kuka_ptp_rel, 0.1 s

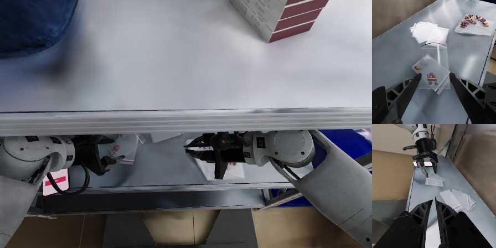R joints -92 -52 60 -98 -1 1 47, 331 -20 118, 21 81 -54, 97 -14 17, 12. L joints 101 -62 -86 -90 13 21 -55, 365 193 40, 35 -51 -79, -82 -58 0, 67. Camera 116 7 668, 47 -4 -88, -3 -100 3

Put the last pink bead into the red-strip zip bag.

R: GRIP(13.1)
L: PTP_REL {A1 -0.90, A2 -0.03, A3 1.22, A4 0.07, A5 1.31, A6 1.91, A7 0.06}
L: GRIP(53.3)
